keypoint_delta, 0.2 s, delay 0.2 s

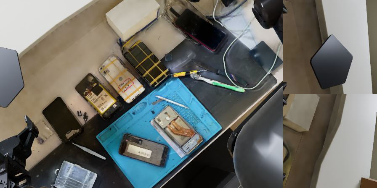R 133 752 486, -70 58 42, 52 -1 86, 107. L -347 743 58, -37 54 76, 90 0 44, 107. Camera 935, 0 98 18, 100 0 0

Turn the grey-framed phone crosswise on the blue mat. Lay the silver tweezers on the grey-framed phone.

R493504474506500504497511484 L510505499462488491533506512
